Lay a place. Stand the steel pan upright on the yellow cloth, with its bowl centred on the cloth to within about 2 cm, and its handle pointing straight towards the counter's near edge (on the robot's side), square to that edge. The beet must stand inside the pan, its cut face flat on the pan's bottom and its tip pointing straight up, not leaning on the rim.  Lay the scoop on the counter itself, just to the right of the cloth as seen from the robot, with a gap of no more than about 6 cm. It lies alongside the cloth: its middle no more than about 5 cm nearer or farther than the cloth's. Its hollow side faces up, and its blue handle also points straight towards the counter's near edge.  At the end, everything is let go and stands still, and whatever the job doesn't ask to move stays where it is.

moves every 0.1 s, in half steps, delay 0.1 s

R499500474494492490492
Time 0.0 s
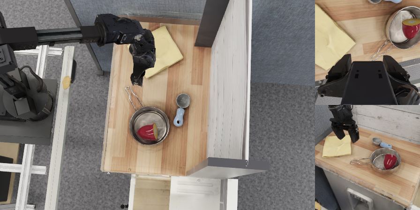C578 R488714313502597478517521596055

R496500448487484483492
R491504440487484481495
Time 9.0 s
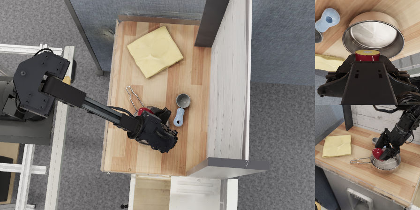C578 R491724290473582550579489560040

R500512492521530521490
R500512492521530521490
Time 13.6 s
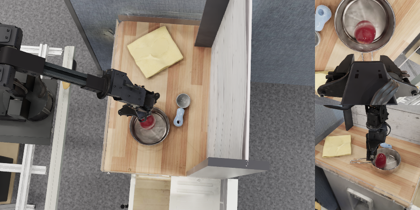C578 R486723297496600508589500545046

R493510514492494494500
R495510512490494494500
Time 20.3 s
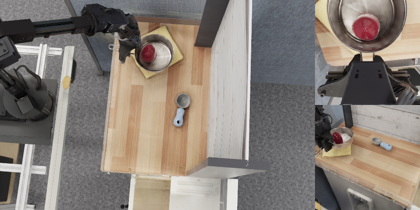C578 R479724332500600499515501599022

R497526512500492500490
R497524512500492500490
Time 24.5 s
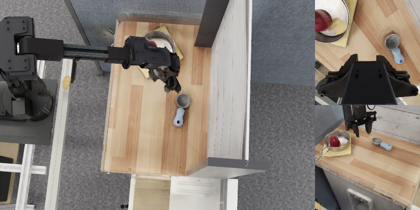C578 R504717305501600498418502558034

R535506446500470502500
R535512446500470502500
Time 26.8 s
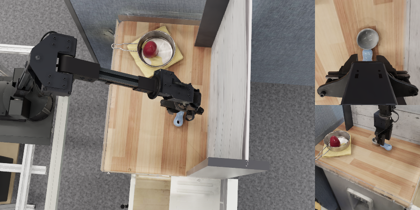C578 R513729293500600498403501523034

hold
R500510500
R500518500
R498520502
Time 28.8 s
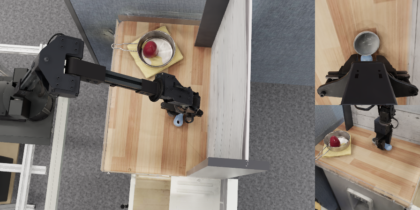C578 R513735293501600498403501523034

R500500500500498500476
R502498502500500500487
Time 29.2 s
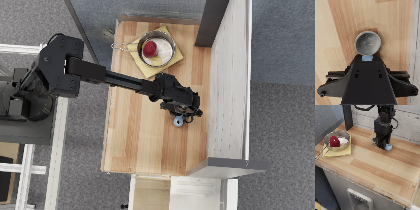C578 R513735293501600498402501522019

R508462498500500500491
R506446500
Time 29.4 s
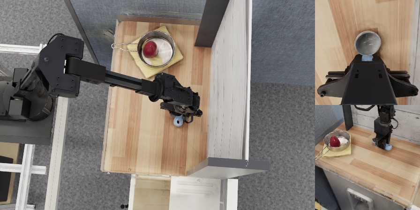C578 R512734293498600499402498522019

R508434500
R508452498
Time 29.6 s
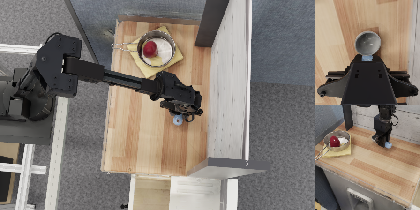C578 R513729293498600499402498521019

R506478496
R502490496
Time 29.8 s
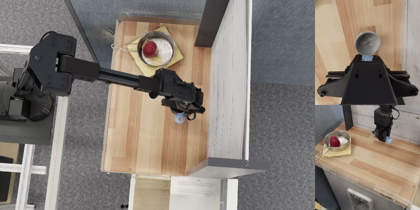C578 R513727293499600499402499521019

R502490498
R502490498
R502490498
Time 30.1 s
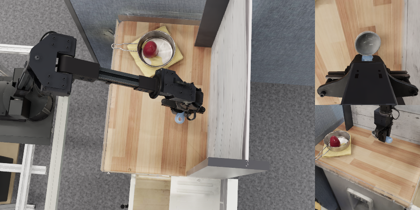C578 R513727293499600499402499521019

R502492498
R502496498
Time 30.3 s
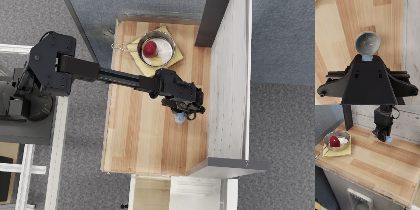C578 R513726293499600499402499522019

hold
hold
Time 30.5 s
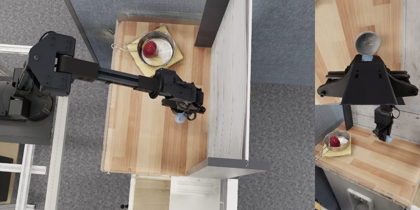C578 R514726293500600499403500524019

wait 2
R490502510500516498490
R479504521500534500490
R473504525500538500490
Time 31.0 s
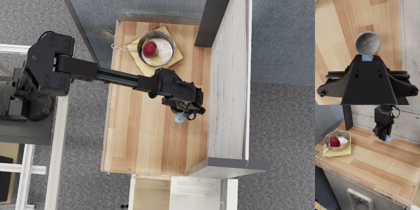C578 R512725293499600499406500535019

R473508523500534500490
R475504523500534498490
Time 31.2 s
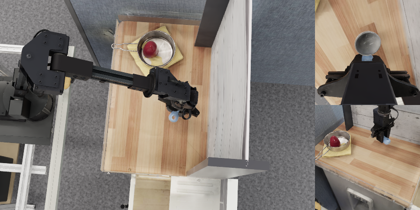C578 R509726294499600499412500548019

R477504523500536498490
R477504521500534500490
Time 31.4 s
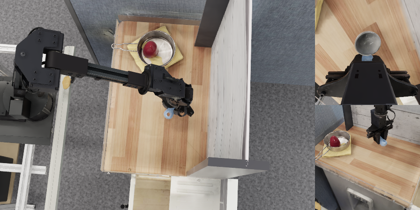C578 R506726296499600499423500563019

R475506523500534500490
R475506523500536498490
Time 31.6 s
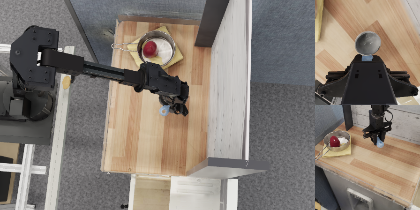C578 R505726297499600499430500571019

R473506521500534500490
R475504521500534500490
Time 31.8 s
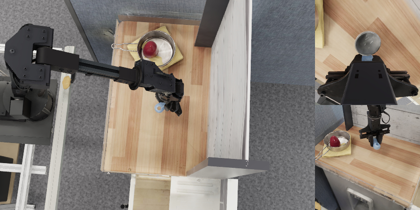C578 R502726299499600499441500581019

R475506521500536500490
R475508523500534500490
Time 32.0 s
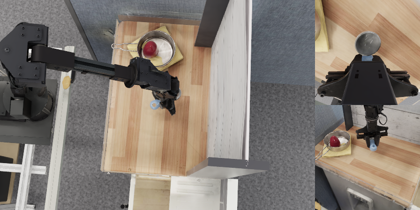C578 R500726300499600499454500589019

R475508523500534498490
R475510521498534500490
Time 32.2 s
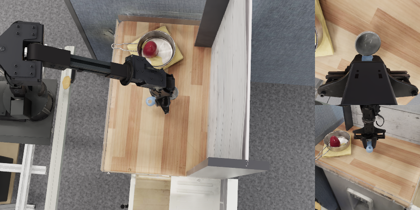C578 R497727302499600500467500594019

R475512521498534500490
R477520519500534500490
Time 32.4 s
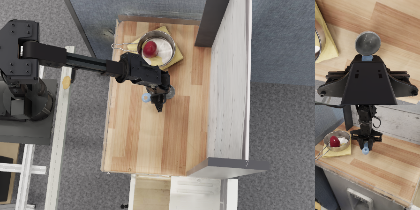C578 R494728304499600500484500599019

R479524515500534500490
R486516511500520500490
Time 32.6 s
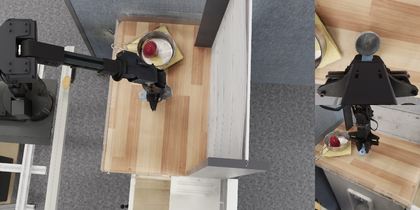C578 R493730304499600500496500600019

R492516508500506500490
R494520508500506500490
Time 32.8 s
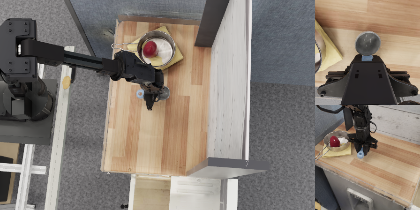C578 R493730305500600500499500600019

R492522508500506500490
R492522508498506500490
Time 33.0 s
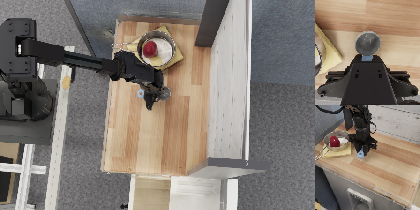C578 R493731305502600500501500600019

R492524508498506502490
R492526506500506502490
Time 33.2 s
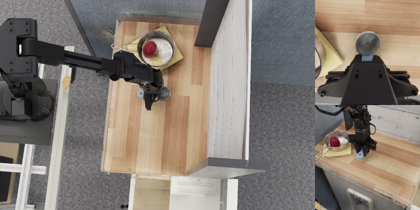C578 R493732305502600500505500600019

R494522506
R492516504
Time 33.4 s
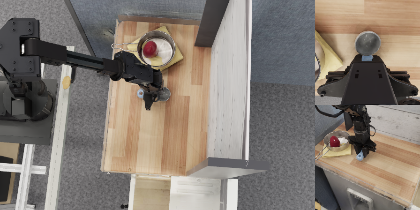C578 R493733305502600500505500600019

R492512504
R494510504
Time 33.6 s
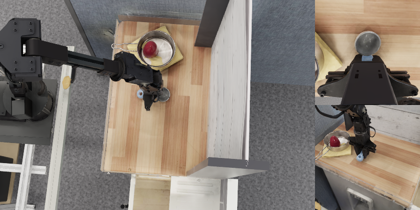C578 R493734305502600500506500600019

R494510504
R494508504
R494510504
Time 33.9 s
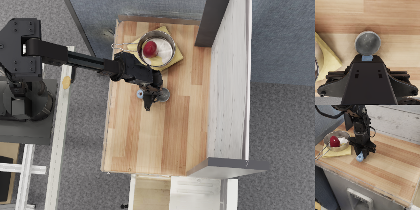C578 R492734305502600500506500600019

R496506506
R498504504
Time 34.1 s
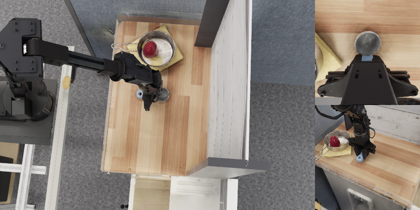C578 R492735306501600500505500600019

hold
hold
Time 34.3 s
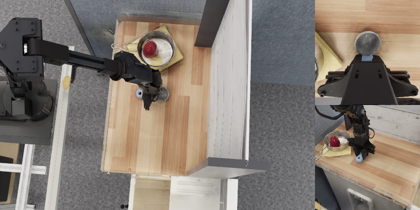C578 R492735306501600500505500600019

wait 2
R500500500500500500514
R500498500500500500513
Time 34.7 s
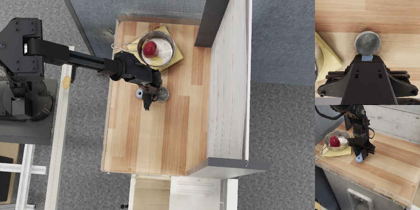C578 R492735306501600500505500600022

R504468502500500500509
R506440504
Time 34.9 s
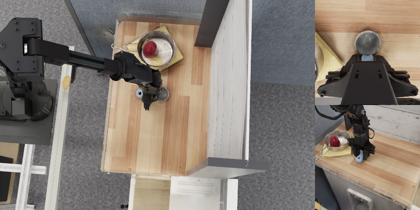C578 R491735306499600500506500600030

R490424496
R479414489
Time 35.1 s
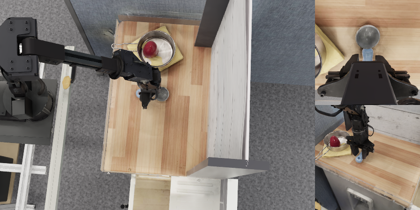C578 R490728306498600500506500600030

R451426488
R431440489
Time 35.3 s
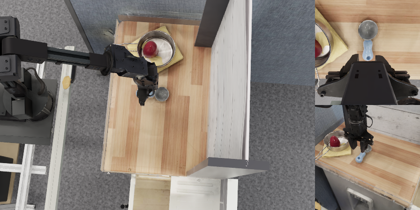C578 R487720306501600500505500600030

R452466492
R486484495
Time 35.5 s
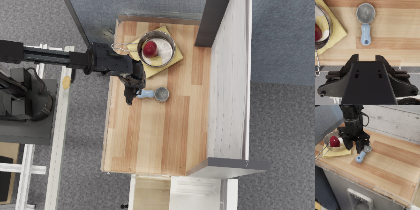C578 R481716305501600500505500600030

R498494496
R498496494
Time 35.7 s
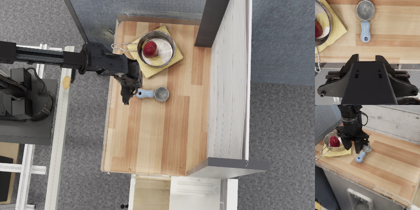C578 R481716305501600500505500600030

R498496496
R498496498
hold
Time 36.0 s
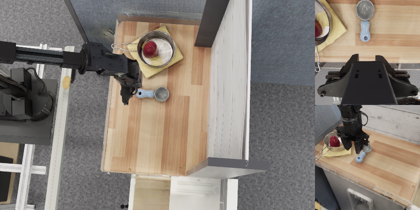C578 R481716305501600500505500600030

hold
hold
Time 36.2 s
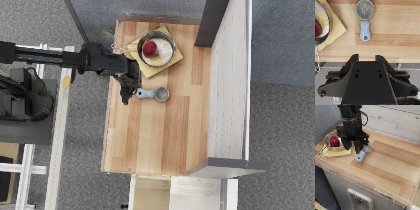C578 R481716305501600500505500600030

hold
hold
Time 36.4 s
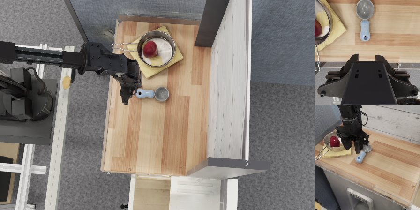C578 R481716305501600500505500600030

hold
hold
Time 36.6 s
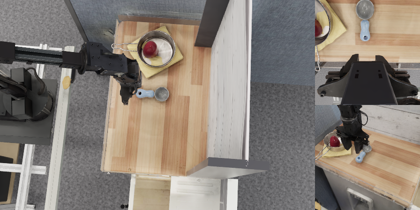C578 R481716305501600500505500600030

hold
hold
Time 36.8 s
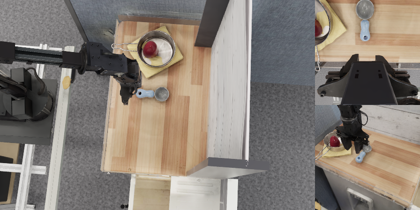C578 R481716305501600500505500600030

hold
hold
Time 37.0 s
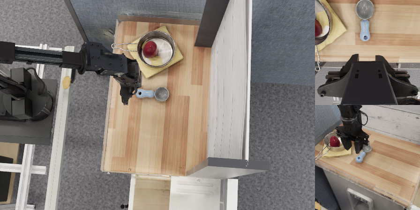C578 R481716305501600500505500600030

hold
hold
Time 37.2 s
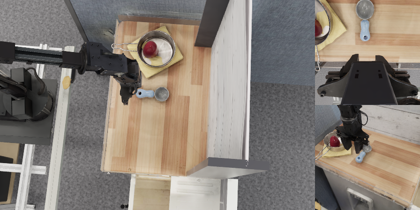C578 R481716305501600500505500600030

done
